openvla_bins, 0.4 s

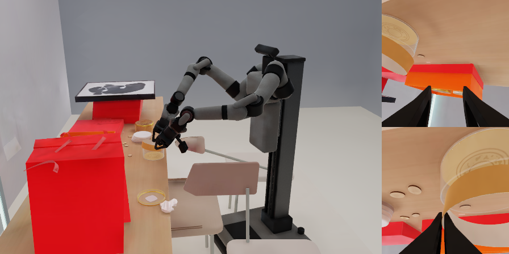R -193 67 1952, -50 82 29, -5 31 -95, 2. L -152 87 1725, -58 59 57, -33 47 -82, 35. Camera 804, 0 -94 -34

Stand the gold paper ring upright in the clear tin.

127 126 129 134 131 122 3 128 128 128 128 128 128 103
